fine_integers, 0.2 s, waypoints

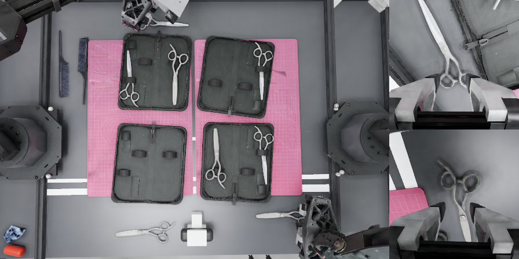R -213 -281 38, 0 -1 -100, -99 14 -1, 33. L 350 123 38, -1 2 -100, -88 47 2, 35. Camera -3 1 700, 5 0 -100, -1 -100 0
-21262,-28063,3781,20526,-23744,167,3303,34963,12269,3789,-16143,26920,302,3486

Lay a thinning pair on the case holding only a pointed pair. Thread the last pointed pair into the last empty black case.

-21428,-27522,3039,20497,-23788,188,3371,34773,12082,2895,-16119,26975,191,3600
